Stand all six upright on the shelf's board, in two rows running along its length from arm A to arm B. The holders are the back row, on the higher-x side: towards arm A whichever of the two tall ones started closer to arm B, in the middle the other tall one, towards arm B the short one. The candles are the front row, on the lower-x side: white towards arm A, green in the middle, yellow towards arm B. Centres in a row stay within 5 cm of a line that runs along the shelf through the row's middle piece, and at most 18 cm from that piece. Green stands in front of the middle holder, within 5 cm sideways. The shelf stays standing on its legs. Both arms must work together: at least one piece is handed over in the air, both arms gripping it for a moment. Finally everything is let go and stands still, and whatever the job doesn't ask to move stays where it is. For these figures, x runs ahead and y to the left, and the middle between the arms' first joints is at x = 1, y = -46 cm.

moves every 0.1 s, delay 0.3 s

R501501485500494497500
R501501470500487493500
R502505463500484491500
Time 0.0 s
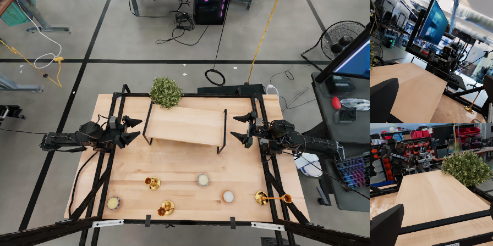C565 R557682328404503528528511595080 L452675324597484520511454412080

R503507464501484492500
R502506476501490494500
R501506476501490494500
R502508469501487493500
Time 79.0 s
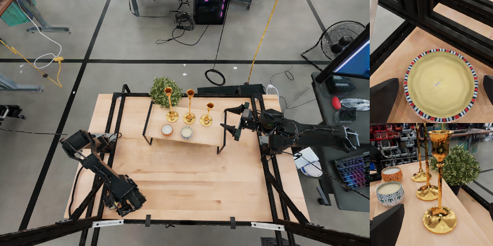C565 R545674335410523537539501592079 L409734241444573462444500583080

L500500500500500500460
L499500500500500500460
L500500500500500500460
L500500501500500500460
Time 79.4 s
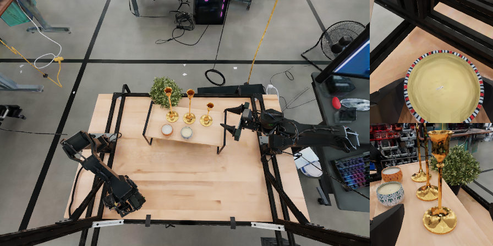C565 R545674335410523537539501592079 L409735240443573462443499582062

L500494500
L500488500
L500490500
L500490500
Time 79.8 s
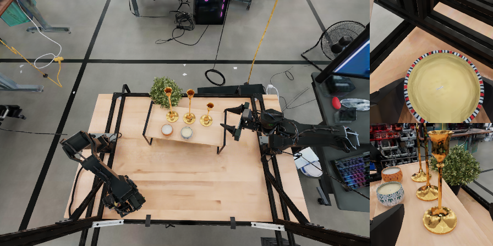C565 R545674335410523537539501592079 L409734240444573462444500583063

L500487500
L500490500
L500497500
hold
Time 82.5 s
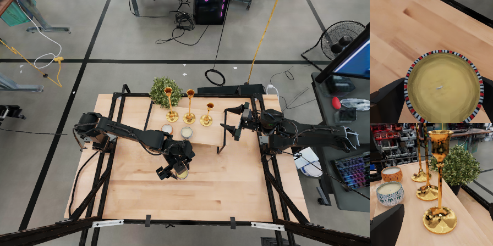C565 R545674335410523537539501592079 L504699279543579457427502431063

L516481533496483497490
L509490520498490498490
L504496507499497499490
L501498501
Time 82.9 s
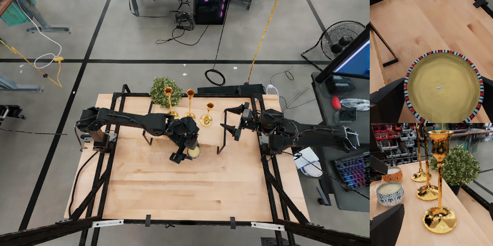C565 R545674335410523537539501592079 L515689297559575468452500412063

hold
hold
hold
hold
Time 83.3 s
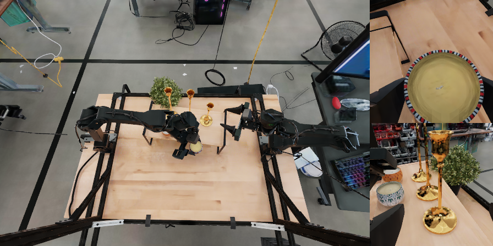C565 R545674335410523537539501592079 L516688300562573471457500410063

L502501502500497501490
L509503510500490502490
L516506517500481503490
L522508525500472503490
L524508529500468501490
L523506530500467499490
L520505528500470498490
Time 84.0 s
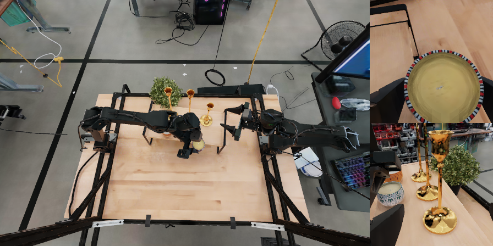C565 R545674335410523537539501592079 L521690305563575482473500404063

L515503522500475497490
L509500514500484497490
L503500506500493499490
hold
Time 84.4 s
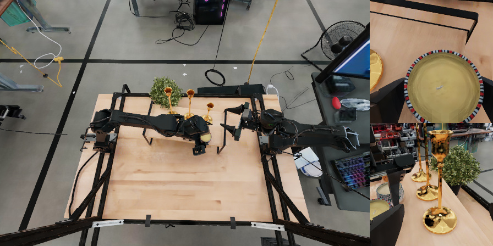C565 R545674335410523537539501592079 L529692317566574512516501401063

hold
hold
hold
hold
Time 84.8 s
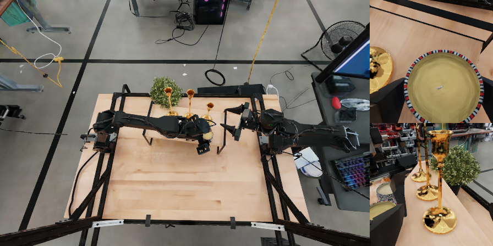C565 R545674335410523537539501592079 L530692319565573518526501403063

L500506501
L501511500
L500510500
L500508500
L500509500
L500508500
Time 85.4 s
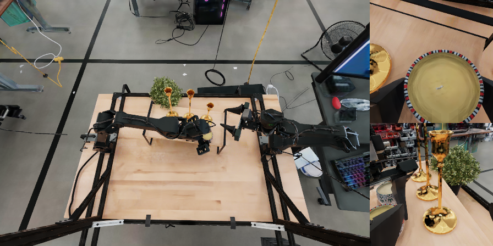C565 R545674335410523537539501592079 L530695319565573518526501403063

L500507500
L500505500500500500519
L499504500500500500519
L499504500500500501516
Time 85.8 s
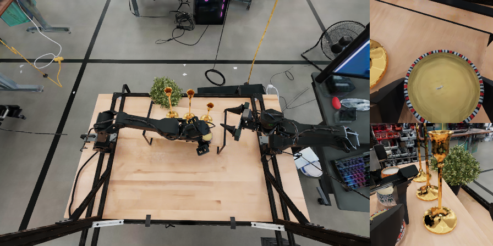C565 R545674335410523537539501592079 L530697319566573518526501403063

hold
hold
hold
hold
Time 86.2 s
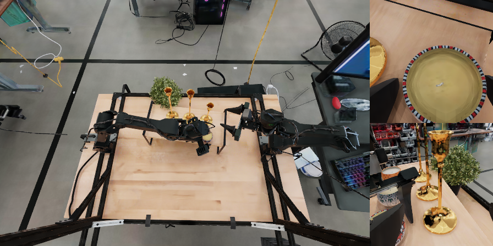C565 R545674335410523537539501592079 L530698319566573518526501403079

L498495499
L497489499
L496486498
L495486498
L496486499
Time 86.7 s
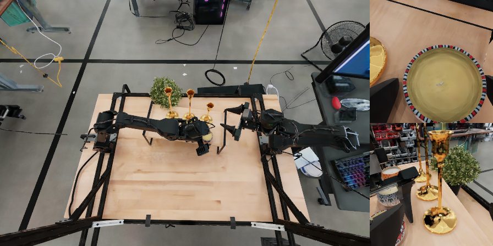C565 R545674335410523537539501592079 L530698319565573518526501403079

L496486499
L496487499
L496487499
L497491499
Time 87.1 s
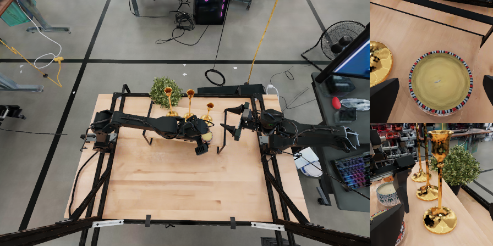C565 R545674335410523537539501592079 L528692319565573518525501403079

L499496500
hold
hold
hold
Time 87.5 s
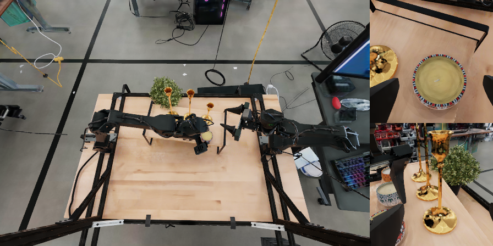C565 R545674335410523537539501592079 L527688318566573518525501403079

L496493483500506500500
L482478443500519500500
L461460401500534500500
L440452383500542500500
L432457398500540500500
L448471435500528499500
